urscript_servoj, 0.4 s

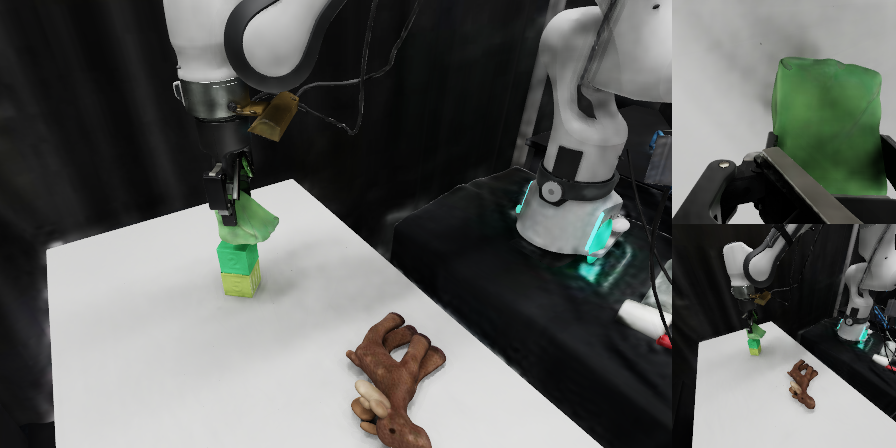R joints -11 19 -12 -116 4 136 12, 549 -227 183, 0 0 -100, 61 79 0, 71. Camera 701 343 537, -42 -71 -56, -86 52 -1
servoj([-0.1945, 0.3288, -0.2015, -2.0294, 0.0743, 2.3680, 0.2162])
rq_move(43)

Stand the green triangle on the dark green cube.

servoj([-0.2196, 0.3732, -0.1931, -1.9772, 0.0820, 2.3594, 0.1362])
rq_move(163)
